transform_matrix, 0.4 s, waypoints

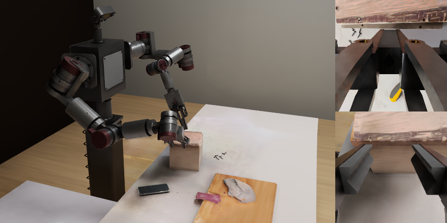R 432 -144 150, -11 70 -70, 99 16 0, 44. L 402 64 160, 41 -10 -91, -91 -15 -40, 0. Camera 933 -1681 912, -32 88 -34, 94 34 0
right matrix: -0.111 0.987 -0.113 0.432 0.692 0.158 0.705 -0.144 0.714 0.000 -0.701 0.150; gripper: 0.044
left matrix: 0.095 -0.906 0.412 0.402 -0.984 -0.147 -0.096 0.064 0.148 -0.397 -0.906 0.160; gripper: 0.000

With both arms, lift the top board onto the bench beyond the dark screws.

right matrix: -0.111 0.987 -0.115 0.432 0.692 0.160 0.704 -0.144 0.714 -0.001 -0.701 0.146
left matrix: 0.100 -0.906 0.412 0.402 -0.984 -0.152 -0.095 0.063 0.149 -0.396 -0.906 0.156
